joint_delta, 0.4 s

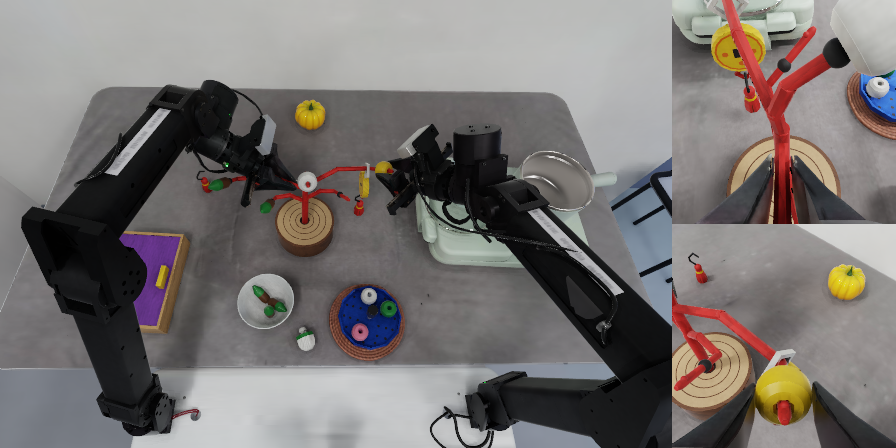R joints 16 82 68 -22 -28 -19, 390 -114 235, 56 61 -56, 74 -67 0, 33. L joints -15 118 111 -71 51 76, 387 66 197, -8 -77 -64, -99 10 1, 8. Camera 0 6 770, 46 -4 -89, -1 -100 4

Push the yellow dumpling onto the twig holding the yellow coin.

R500505500502494498497 L495500494500475498492
